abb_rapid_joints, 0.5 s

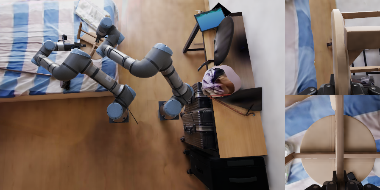R joints -42 -130 -75 -42 102 162, 611 346 668, 11 42 -90, -93 37 6, 12. L joints -37 -150 -58 -120 48 78, 611 498 554, 16 -91 -38, -11 -40 91, 19. Camera -112 16 2006, 17 -1 -99, -5 -100 0
T_ROB_R: MoveAbsJ [-42.5,-130.1,-75.3,-41.7,101.5,162.3], vmax, fine, tool0;
T_ROB_R: g_MoveTo 11.7;
T_ROB_L: MoveAbsJ [-37.0,-149.9,-58.2,-120.4,47.7,77.5], vmax, fine, tool0;
T_ROB_L: g_MoveTo 19.4;

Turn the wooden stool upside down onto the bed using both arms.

T_ROB_R: MoveAbsJ [-36.4,-144.6,-40.0,-84.5,90.6,153.9], vmax, fine, tool0;
T_ROB_R: g_MoveTo 0.3;
T_ROB_L: MoveAbsJ [-32.2,-161.1,-60.3,-139.4,38.2,90.6], vmax, fine, tool0;
T_ROB_L: g_MoveTo 0.2;
